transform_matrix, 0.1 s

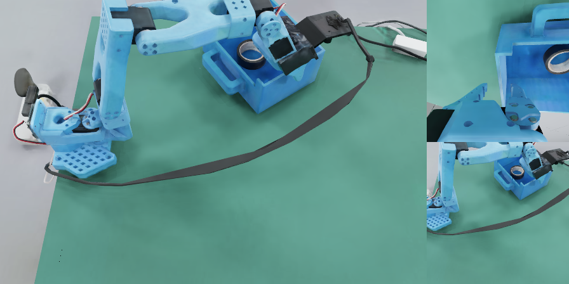R 275 93 86, 39 13 -91, -49 87 -9, 29. Camera 167 -305 583, 0 48 -88, 100 1 0
matrix: -0.778 -0.491 0.392 0.275 -0.482 0.867 0.131 0.093 -0.404 -0.087 -0.911 0.086; gripper: 0.029

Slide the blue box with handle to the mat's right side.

matrix: -0.778 -0.492 0.390 0.277 -0.482 0.867 0.131 0.096 -0.403 -0.086 -0.911 0.077
